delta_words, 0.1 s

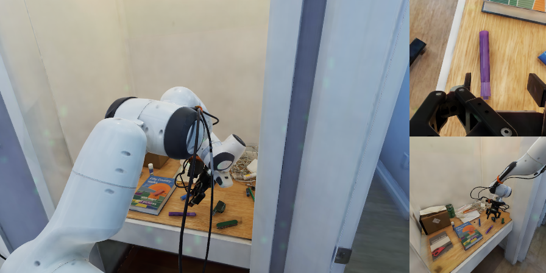R -72 682 838, -56 83 4, 7 0 100, 68. Camera 765, -1 42 91, 100 2 0

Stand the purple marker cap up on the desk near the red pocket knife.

R left 2 down 2 near 1 tipaway 0 close 3
